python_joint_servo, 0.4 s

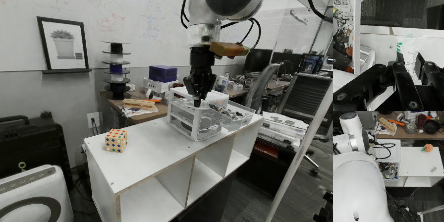R joints 0 17 16 -105 -6 115 14, 577 146 194, -12 -2 -99, -6 100 -2, 19. Camera 271 538 365, 70 -59 -39, -62 -78 8
arm.servo_j([-0.009, 0.294, 0.282, -1.828, -0.100, 1.998, 0.247])
arm.gripper.move(0.019)

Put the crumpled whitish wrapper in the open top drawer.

arm.servo_j([-0.098, 0.170, 0.271, -1.913, -0.041, 1.909, 0.052])
arm.gripper.move(0.000)
